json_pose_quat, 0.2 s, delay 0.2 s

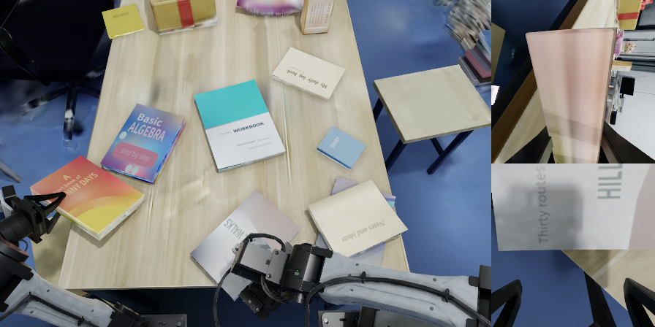R 95 -37 66, 14 16 -98, 71 -71 -1, 98. L 288 450 65, 74 -51 -45, 38 -24 90, 31. Camera -35 9 842, 47 0 -88, -2 -100 -1
{"right": {"position": [0.095, -0.037, 0.066], "rotation": [0.047, -0.919, -0.380, -0.096], "gripper": 0.098}, "left": {"position": [0.288, 0.450, 0.065], "rotation": [0.468, 0.750, 0.400, 0.240], "gripper": 0.031}}

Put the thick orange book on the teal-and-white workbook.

{"right": {"rotation": [0.046, -0.919, -0.380, -0.096]}, "left": {"position": [0.289, 0.450, 0.123], "rotation": [0.454, 0.760, 0.397, 0.244], "gripper": 0.000}}
